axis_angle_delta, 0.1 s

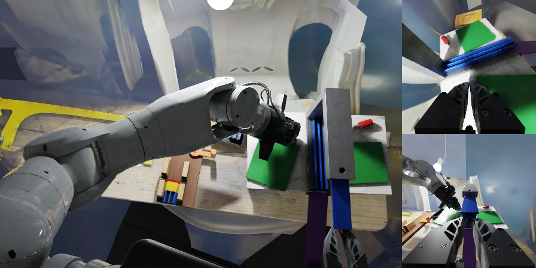R 219 -210 199, 92 32 -22, 32 -95 -1, 15. L 414 -85 87, 20 -62 -76, -97 -4 -22, 0. Camera 88 22 992, 27 10 -96, 35 -94 0

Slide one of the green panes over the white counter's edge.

right position: 2.4 0.6 0.2; rotation: 0.28 -0.73 -0.63 0.7; gripper: 1.4
left position: -1.5 -0.5 0.0; rotation: -0.79 0.55 -0.28 0.2
